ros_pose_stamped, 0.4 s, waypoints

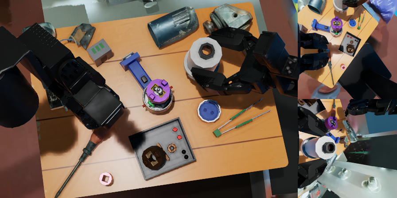R 467 -62 139, 32 80 -50, 93 -37 0, 65. L 325 128 158, -20 -27 -94, -78 62 -1, 12. Camera 192 28 1016, 19 1 -98, 7 -100 0
right_pose: {position: {x: 0.4674, y: -0.0621, z: 0.1390}, orientation: {x: -0.716, y: -0.487, z: -0.413, w: 0.280}}
right_gripper: {position: 0.0650}
left_pose: {position: {x: 0.3249, y: 0.1276, z: 0.1579}, orientation: {x: 0.429, y: -0.887, z: 0.078, w: 0.152}}
left_gripper: {position: 0.0116}

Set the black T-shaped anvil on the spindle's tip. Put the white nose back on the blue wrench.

right_gripper: {position: 0.0522}
left_pose: {position: {x: 0.3416, y: 0.0966, z: 0.1796}, orientation: {x: 0.581, y: -0.766, z: 0.172, w: 0.217}}
left_gripper: {position: 0.0000}
